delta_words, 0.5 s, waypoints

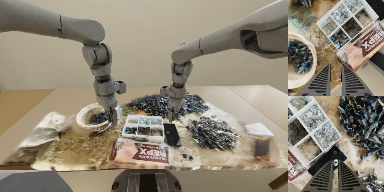R 173 514 520, 0 100 0, 66 0 75, 14. L -159 437 425, 0 100 0, 71 0 -71, 32. Base. Camera 598, 0 55 84, 100 0 0

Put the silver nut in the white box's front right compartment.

R left 96 down 1 near 50 ccw 29 close 5 L right 0 tipaway 0 open 1 B500500500
